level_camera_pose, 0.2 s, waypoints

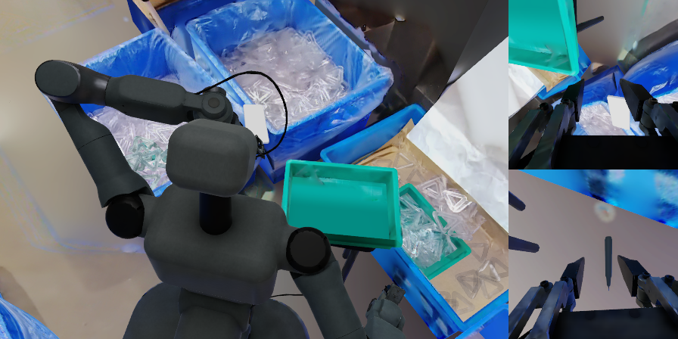R 433 1574 458, 24 91 34, 82 -1 -57, 44. L 5 1133 770, 35 92 18, -94 34 9, 45. Camera 1720, 0 84 54, 100 0 0
R608894364524591534582499443044 L501783442535592518406534509045

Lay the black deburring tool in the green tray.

R609902363524590536583500444045 L501783442536592518407535510045
